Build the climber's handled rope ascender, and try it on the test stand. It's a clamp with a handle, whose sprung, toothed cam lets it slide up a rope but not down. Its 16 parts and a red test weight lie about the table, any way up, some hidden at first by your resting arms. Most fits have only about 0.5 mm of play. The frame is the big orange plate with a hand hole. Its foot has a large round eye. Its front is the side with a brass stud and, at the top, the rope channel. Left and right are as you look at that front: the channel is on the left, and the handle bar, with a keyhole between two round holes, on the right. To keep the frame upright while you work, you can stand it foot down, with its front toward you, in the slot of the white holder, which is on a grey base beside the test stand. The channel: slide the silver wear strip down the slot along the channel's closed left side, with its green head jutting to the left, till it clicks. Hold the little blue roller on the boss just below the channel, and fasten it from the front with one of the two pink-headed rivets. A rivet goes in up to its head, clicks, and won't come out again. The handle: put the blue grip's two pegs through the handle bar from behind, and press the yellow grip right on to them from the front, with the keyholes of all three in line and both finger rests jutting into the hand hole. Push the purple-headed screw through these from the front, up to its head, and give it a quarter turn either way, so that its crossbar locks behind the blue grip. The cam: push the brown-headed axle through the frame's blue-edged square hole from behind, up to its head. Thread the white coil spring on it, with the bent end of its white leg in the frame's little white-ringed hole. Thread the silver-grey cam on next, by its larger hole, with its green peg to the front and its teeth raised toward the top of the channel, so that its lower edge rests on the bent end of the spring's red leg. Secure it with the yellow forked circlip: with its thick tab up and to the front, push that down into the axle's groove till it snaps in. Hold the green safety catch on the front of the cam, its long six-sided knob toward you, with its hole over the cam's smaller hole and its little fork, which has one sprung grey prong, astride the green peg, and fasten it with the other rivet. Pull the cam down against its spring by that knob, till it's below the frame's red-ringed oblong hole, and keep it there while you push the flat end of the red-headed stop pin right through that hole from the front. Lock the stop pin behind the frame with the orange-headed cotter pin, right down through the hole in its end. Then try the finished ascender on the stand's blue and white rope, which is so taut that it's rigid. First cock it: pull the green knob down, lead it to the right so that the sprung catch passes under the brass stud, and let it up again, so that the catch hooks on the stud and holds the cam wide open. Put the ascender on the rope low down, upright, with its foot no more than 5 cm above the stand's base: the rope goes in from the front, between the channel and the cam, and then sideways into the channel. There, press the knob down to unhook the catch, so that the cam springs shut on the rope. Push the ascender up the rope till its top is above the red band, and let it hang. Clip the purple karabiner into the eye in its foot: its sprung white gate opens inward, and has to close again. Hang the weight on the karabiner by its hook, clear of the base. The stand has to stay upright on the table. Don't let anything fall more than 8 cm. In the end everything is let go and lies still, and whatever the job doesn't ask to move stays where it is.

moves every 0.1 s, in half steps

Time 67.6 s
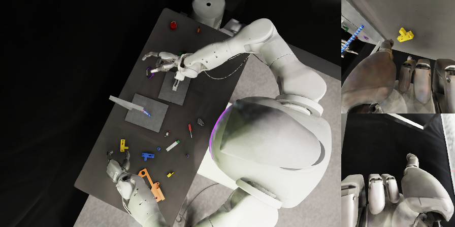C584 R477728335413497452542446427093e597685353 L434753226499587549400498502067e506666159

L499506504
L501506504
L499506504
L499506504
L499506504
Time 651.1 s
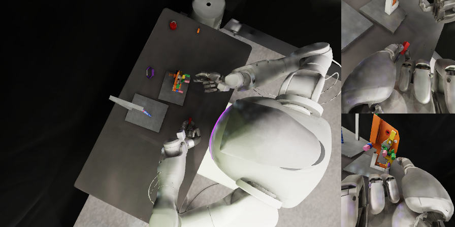C584 R537741323400497509506406533039e660695333 L528754267512531594590536477011e499666175

R503504474479494503500 L500490516521518523491
R505504474479494503500 L500490518523516523491
R505504474479496503500 L500490516521516521491
R506504473479496503500 L500492516521516521491
R506504473479494503500 L498492516521516521491
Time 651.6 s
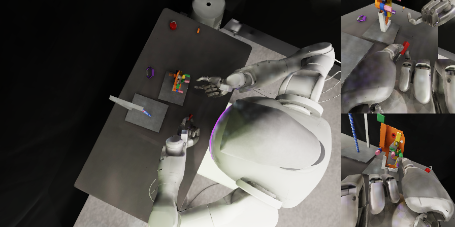C584 R538742316400495505507415552039e661694333 L527752272522514597576560474011e499666178

R505504474479494503500 L498492516521516521491
R503504476479494503500 L498492516521516523491
R503504474477494503500 L500492516521518523491
R506504473479494503500 L500492516521518521491
R506504473479494503500 L500492516521516521491
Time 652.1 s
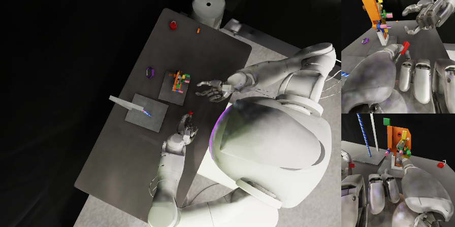C584 R539742309400492500506427568039e662694332 L526750277536500593557579478011e498666181

R503504474477496503500 L500492516521516521491
R503504474479496503500 L500492516521516523491
R506504473479494503500 L500492516521516523491e497494524
R506504473479494503500 L498492516521516521491e497494524
R503504476479494503500 L498492516519516521491
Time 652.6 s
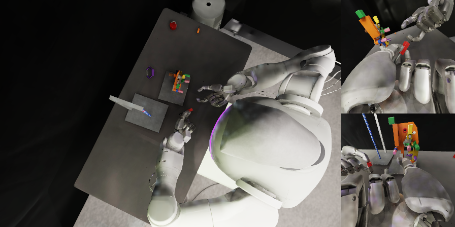C584 R541743302401489497504442581039e662696330 L525748281550491586535593489011e497666186

R502502486488496502500 L501496508511510511491
R502500486490498503500 L501496508511510511491
R502502482486498502500 L498494512514512516491
R502502484488496502500 L501494510514510514491
R502502484488496502500 L501496508513510512491
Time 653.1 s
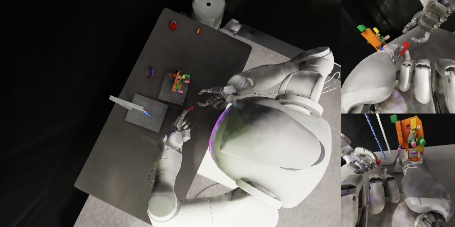C584 R542744297401486495502452588039e662697329 L525746284560488579522597498011e497666189

R502502484488498500500 L501496508511510511491
R502502486490498501500 L501496510511508511491
R502502488490498503500 L499496508511506510491
R501500490492498503500 L499496506509508507491
R501500490492498501500 L501498506507508507491
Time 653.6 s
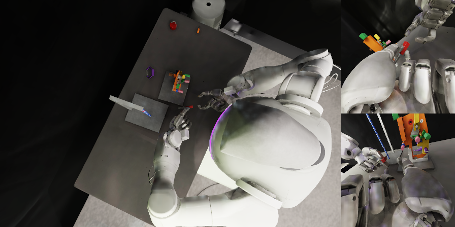C584 R542744294401484494501461592039e662699328 L524745286566487574513599506011e497667191

R501500490492498501500 L501498506507506509491
R501500492494498501500 L501496506507504507491
R501502492494498501500e493498509 L499496504505504505491
R501502492494498501500e492498511 L499498504505504507491
R501500496 L501498504505504505491
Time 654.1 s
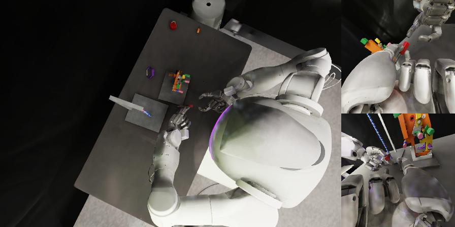C584 R543744292402483494500466594039e661699329 L524744287570487570507599511011e497667192

R499500496496500499500 L501498504503504504491
R495500495 L499498504505504505491
R495500495496498501500 L499498504505504505491
R495500495 L501500504505506507491
R495498495496500501500e490500511 L501498504505506507491
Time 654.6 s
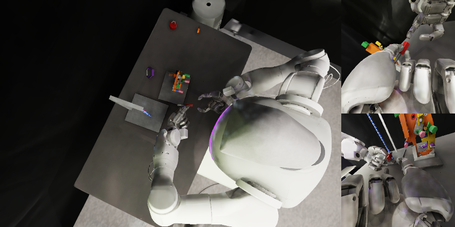C584 R541744291402482493499469595039e660700328 L524744289574488566502599516011e497667194

R495498495e490500513 L501498504505504505491
R495500495498498500500 L499498504505504505491
R497500496 L499498504505504505491
hold
hold
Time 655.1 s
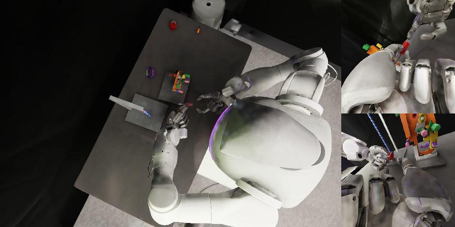C584 R541744290402482493498471596039e659701330 L524743290576488564499598520011e497668194

hold
hold
R490500499500502500488
R482498500500504500488
R480498499
R484498500502502500500
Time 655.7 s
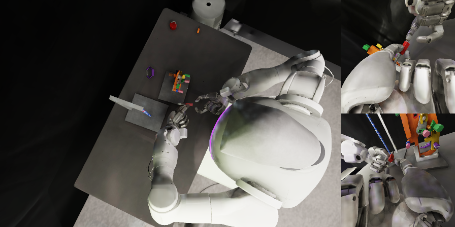C584 R537743290402482495500471596028e657703328 L524743290576488564499598520011e497668194

R486498500
R486500500502502500500
R488500500
R488498500502502500500
R490500501
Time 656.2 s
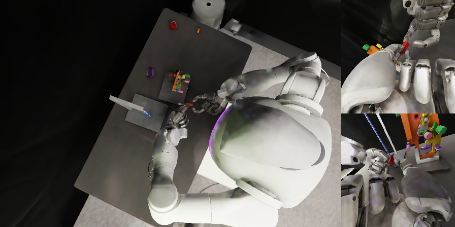C584 R534743290402482496502469595028e656706327 L524743290576488564499598520011e497668194

R492500499
R492500499
R492500501
R494498501502502500500
R494498499
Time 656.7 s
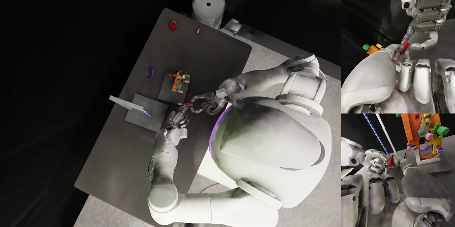C584 R532743290402482497503469595028e654707327 L524743290576488564499598520011e497668194

R494500499
R492500501
R494500499
R496500499
R494500501
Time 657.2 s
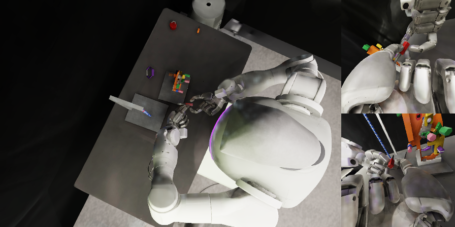C584 R530743290402482497503469595028e653709326 L524743290576488564499598520011e497668194

R494498501
R494498499
R492498499
R496500499
hold
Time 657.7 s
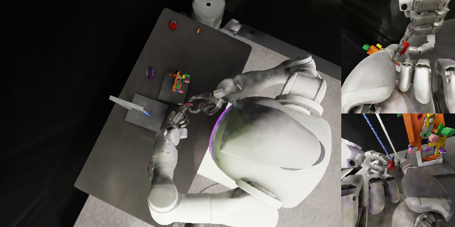C584 R529742290402482497503468595028e652709326 L524743290576488564499598520011e497668194

hold
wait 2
R500500502500502500472
R502500502500502500472
R502500500500502500491
R500500500500502500491
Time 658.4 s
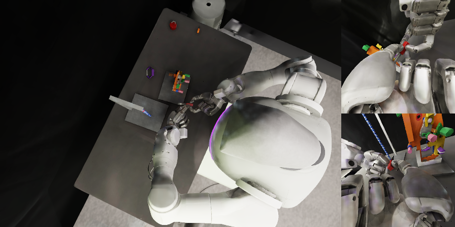C584 R529742290402482498504468595011e653709325 L524743290576488563499598520011e497668195

R500500500500500500491
hold
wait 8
L500500500500500500523
L500500500500500500523
L500500500500500500516
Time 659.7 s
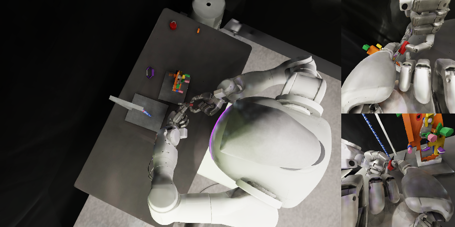C584 R529742290402482498504469595011e653709325 L524743290576488564499598520027e497668195

hold
hold
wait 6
L493500489
L488502480
L485502476
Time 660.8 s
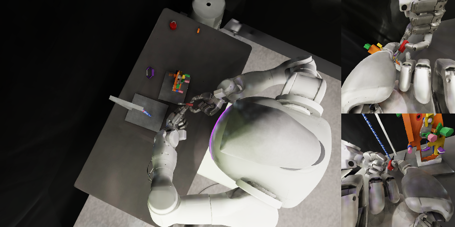C584 R529742290402482498504469595011e653709325 L523744288576488564499598520029e497667193

L487502478
L487500478
L485498478498498500500
L485498478
L492498487
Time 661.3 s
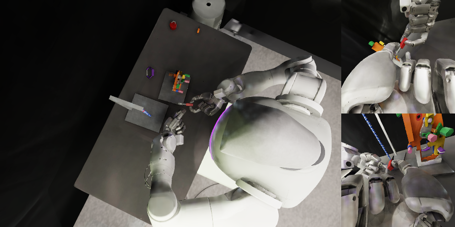C584 R529742290402482498504469595011e653709325 L519743281575488565499598519029e497666188

R505492509496502501491 L495494493494496497500
R510486517492506503491 L495490495491492495500
R512484520492506503491 L493486495491492495500
R508490513494504501491 L494490497494494497500
R512486518492506503491 L497482506489488492500
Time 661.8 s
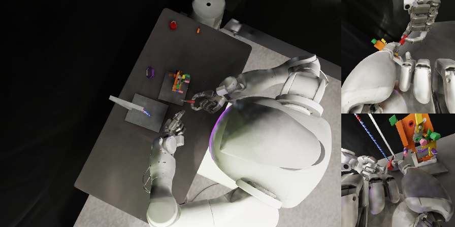C584 R531739294402480504509475596011e656707326 L518740281570490570503599512029e497662185

R517478526487508506491 L498470512479482487500
R520476531487508506491 L496464514478480487500
R520476531487510504491 L496464514479478487500
R520476531485510504491 L498464514479478487500
R520476531485508506491 L498462516478480487500
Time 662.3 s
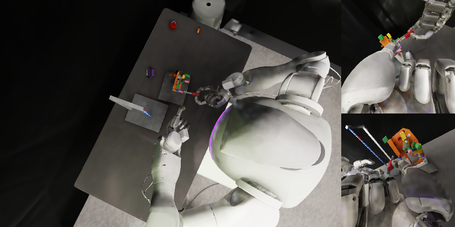C584 R536733302404477514517487598011e661701326 L518732284555496583514599495029e498655182

R518476531487508506491 L498462516478480487500
R518474531487510504491e512468516 L498464514478478487500
R516476530487510504491e510470517 L498464514478478487500
R512480530487508504491 L500462516479480487500
R495488520494504503491 L500468514481482489500
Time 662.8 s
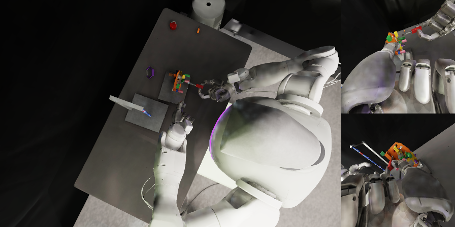C584 R540726311407475525526500597011e664695329 L517721288536511593530593478029e499647181

R480496512 L499474510483484490500
R477498509 L499476510485486492500
R483498506 L501478510487488492500
R489498505 L501480508489490492500
R491500505 L499482508491490495500
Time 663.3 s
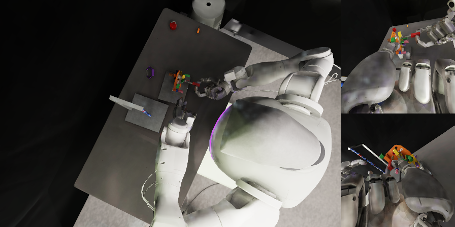C584 R535726313407474525526500597011e662698329 L517715290526520595541586470029e500643183

R492500503 L499484508491490495500
R494500501e492498511 L499490504494496497500
Re492496511 L501496508
R498500502 L503500510498498500500
R496500501 L503502510
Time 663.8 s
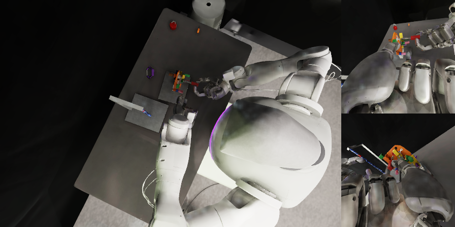C584 R534726313407474525526500597011e660698331 L518714292522524595543584469029e500642185

L503502510
R498500500 L503502510
R498500500 L501502510
R498500502 L501502508498498498500e502490514
L501502506e502490514
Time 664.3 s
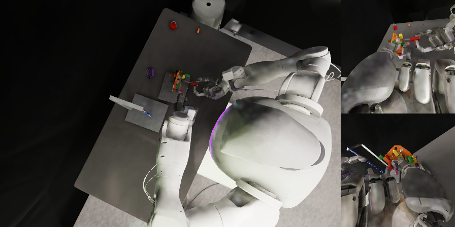C584 R533726314407474525526500597011e660698331 L518714295522524595545584468029e499641188

L501500506
R498500500e495496509 L501500506
Re494494511 L501500508
R498498502 L503500508
L503500506
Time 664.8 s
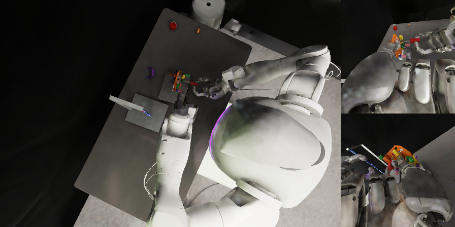C584 R533726314407474525526500596011e659698332 L518714297522524595545584469029e499641190

R498500502 L501502506
L501502506498498500500
L501502506
R498500500 L501500506
L501500504
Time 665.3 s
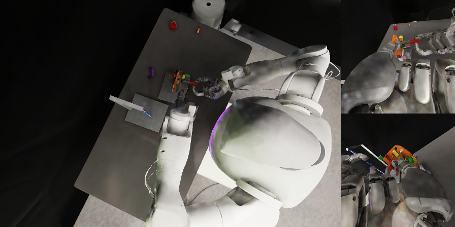C584 R533726314407474525526500597011e659698332 L519714298521525595545584468029e499641192

hold
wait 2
R498500502
R496500501
R494500501498500500491
R494500501
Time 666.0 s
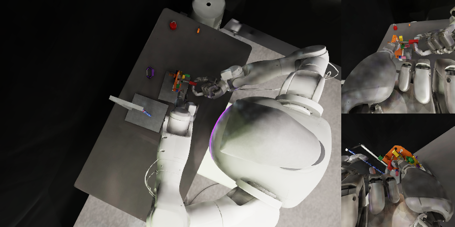C584 R532726314407475526526501596011e658699332 L519714299521525595545584468029e499641192

R494500503
R494502503
R494500501500498500491
R494500501
R494500503
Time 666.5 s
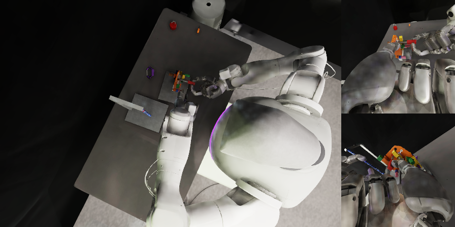C584 R530726315406475525526501597011e657700332 L519714299521525595545584468029e499641192

R494500501498500500491
R494500501
R496500503e492496511
Re494494511
hold
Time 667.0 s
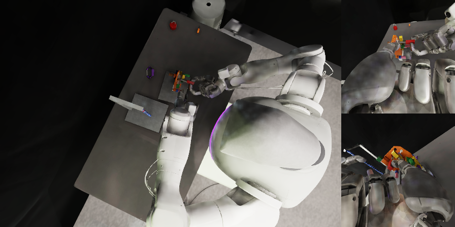C584 R529726315406475525525502597011e656700333 L519714299521525595545584468029e499641192

hold
hold
R498500500500498498491
R496498499
R496498501
R496498501500498500491
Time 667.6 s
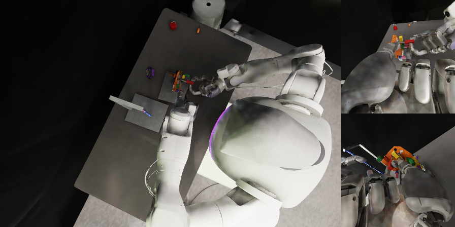C584 R528726315406476524524501597011e655700334 L519714299521525595545584468029e499641192

hold
hold
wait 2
R498500500
R496500501
R494500501
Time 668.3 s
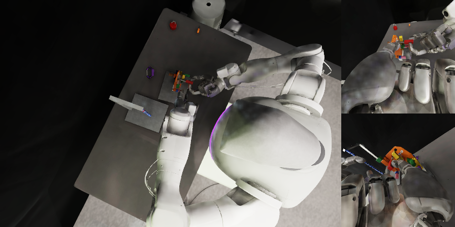C584 R527726316406476523524501597011e655700334 L519714299521525595545584468029e499641192

R494500501
R496500501
R496500501
R494502501
R494502501
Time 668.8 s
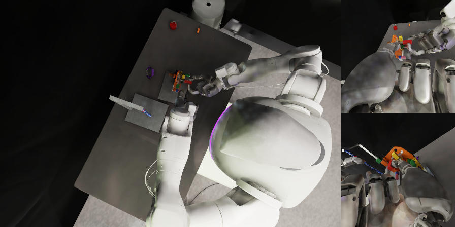C584 R526726316406476523524502597011e654701334 L519714299521525595545584468029e499641192

hold
hold
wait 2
R498500502
R494500501
R494500503
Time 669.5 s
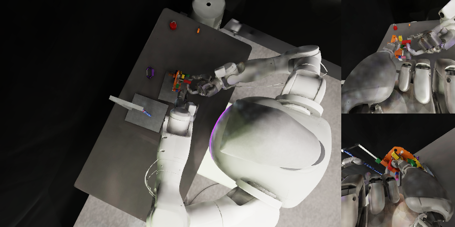C584 R525726316406476523524501597011e653702334 L519714299521525595545584468029e499641192

R494500503
R494500501
R494500501
R494500503
R494500503
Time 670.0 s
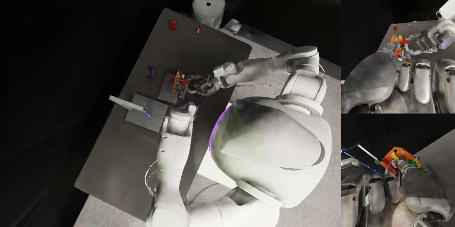C584 R523726317406476523524501597011e652703334 L519714299521525595545584468029e499641192

R496500501
hold
hold
hold
R498500500
hold
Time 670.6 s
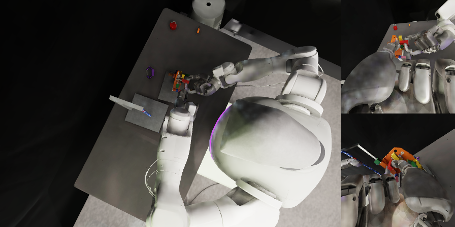C584 R523726317406476523524501597011e651704333 L519714299521525595545584468029e499641192

R498500500
R498500502
R498500502
R498500500
R498500500
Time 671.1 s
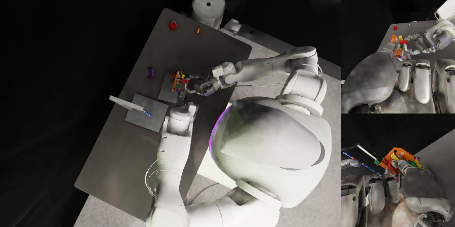C584 R522726317406476524524501597011e651704333 L519714299521525595545584468029e499641192

R498500500
R496500499
R496500501
hold
hold
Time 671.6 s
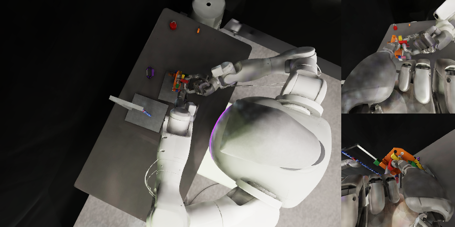C584 R521726317406476523524501597011e650704333 L519714299521525595545584468029e499641192

hold
R502500500
R504500499
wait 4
R500498500500500500516
R500498500500500500516
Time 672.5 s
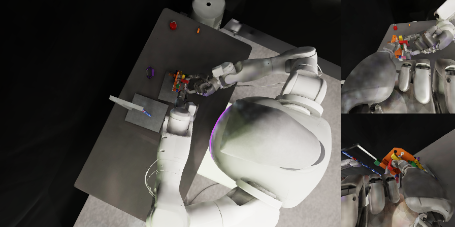C584 R522726317406476524524501597017e651704333 L519714299521525595545584468029e499641192

R500500500500500500512
hold
hold
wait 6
R512498500
R524498499
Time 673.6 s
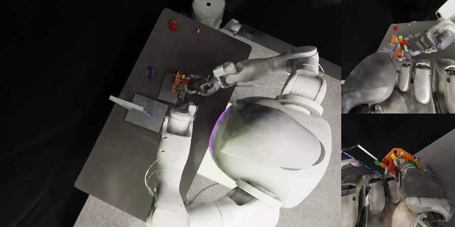C584 R523726317406476524524501597023e652703334 L519714299521525595545584468029e499641192

R526498499
R526496499
R526498499502500500500
R528502502504500499500
R528502504506498499500
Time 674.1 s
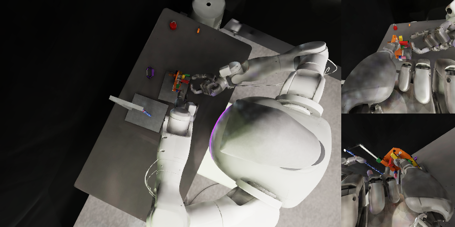C584 R531725317406476523524499597023e657696335 L519714299521525595545584468029e499641192

R518502502
R513508508510498497500 L492502499501498496500
R514514514519498496500 L484502498503496494500
R514516516521498497500 L482502498503494494500
R512516516521498497500 L482502498503494494500
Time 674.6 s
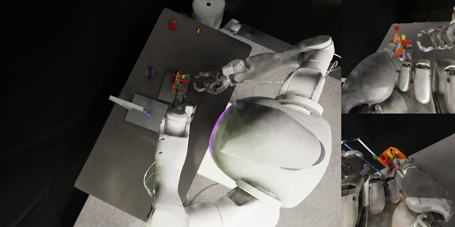C584 R535729320405476518522485597023e658690339 L516715298519523596549582471029e499642191

R510516517523496495500e493472523 L484502498503494494500
R510516519523496495500e491470523 L484502498503494496500e501498496
R507510511514498498500 L490502499
R507512511514498498500 L490500499503498496500
R510516517521496495500 L484502498503496494500
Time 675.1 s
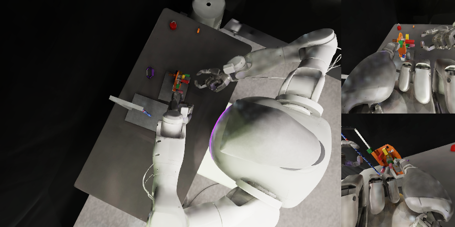C584 R537733323403477510518468593023e657685342 L512715298515520597553581475029e499643189

R510516519523496495500 L482502498503494496500
R506510513514498498500 L490500499
R506510513514496498500 L490502499503496496500
R508514517521496497500 L484502498503494494500
R509516521523496495500 L482502498503494494500
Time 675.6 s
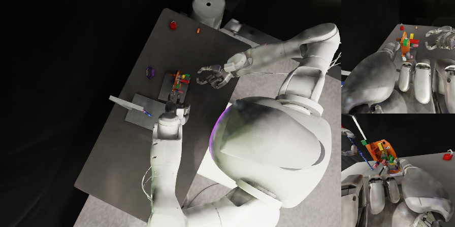C584 R539737328402479503513451586023e655681345 L508716297511517598557579479029e499645188

R506510513512496498500e490480515 L490502499
R506508513514496498500e488478515 L490502499503498496500
R508512519521494497500 L486502500503496494500
R509514521523494495500 L484504500503494494500
R506506513514498498500 L492502501
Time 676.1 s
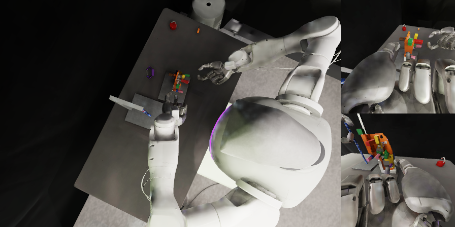C584 R541740332402482496508438578023e653676348 L505717297509515599561578483029e498646187

R506508513514496498500 L492502503503496496500
R508512517521494497500 L488502502503494496500
R509512521523494495500 L486504502503494496500
R509512523523492495500 L485504506503494494500
R509512523523492495500 L487504506503494494500
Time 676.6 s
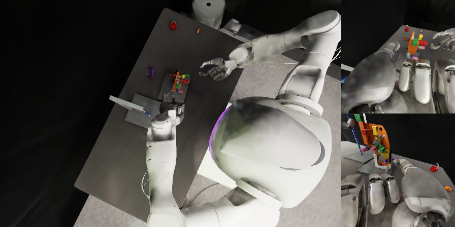C584 R544744337402488487501423564023e650671351 L501718298504512599565575488029e498648187

R509510523523492497500 L489504507505496495500
R509510523523492497500 L487504508505496495500
R509510523525492495500 L487506510503494494500
R507510521523492495500 L490506511503494494500
R507508521523490497500 L490506511503494494500
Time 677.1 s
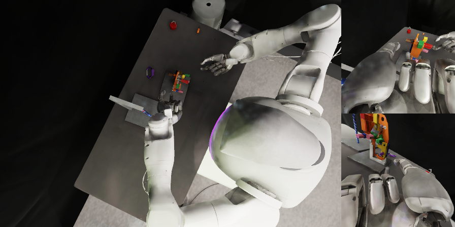C584 R546747343403496477493411545023e647665353 L498719301499509600569572494029e497651188

R507508523523490497500 L488506513503494494500
R507508521521492497500 L490506513503494496500
R507508523523490495500 L490506513504494497500
R507508525525488495500 L488506515505494495500
R505506523521492497500 L490506513503496494500
